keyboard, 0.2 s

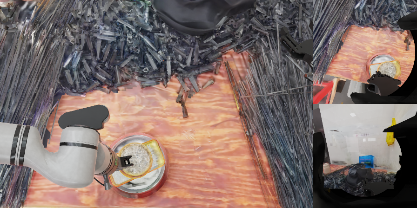R 316 658 352, -25 29 92, 97 2 26, 62. L -94 826 70, 8 100 2, 97 -8 23, 3. Camera 908, 0 96 27, 100 0 0

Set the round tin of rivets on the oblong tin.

L> f6 s2 j1 x3
